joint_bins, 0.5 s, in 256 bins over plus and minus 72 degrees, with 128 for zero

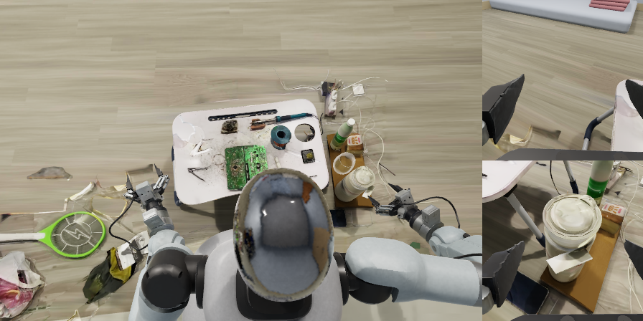R joints -7 -11 -90 98 64 35 -14, 287 -445 298, 71 40 -58, 49 -87 0, 91. L joints 113 -70 -39 -135 -27 2 -32, 339 394 438, 88 40 -26, 42 -91 0, 92. Camera -11 53 1513, 33 0 -94, -2 -100 -1

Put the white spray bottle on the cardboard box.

128 123 129 130 128 127 125 255 128 128 128 128 128 128 128 255
